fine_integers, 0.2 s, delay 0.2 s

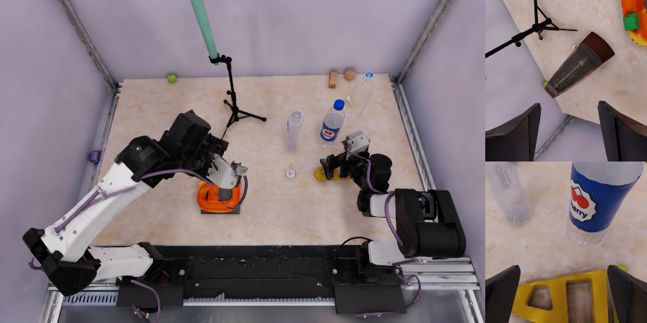R 349 -258 88, 89 38 -25, 41 -91 6, 88. L 256 136 286, 52 -35 -78, -69 37 -62, 58. Camera -170 12 966, 49 3 -87, 0 -100 -3
34895,-25752,8833,-22663,-5389,-17770,8760,25647,13628,28595,-13721,23510,-8536,5788

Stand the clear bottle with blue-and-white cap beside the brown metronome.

36603,-27473,11214,-21714,-2934,-19802,8760,25649,13646,28578,-13721,23510,-8536,5794
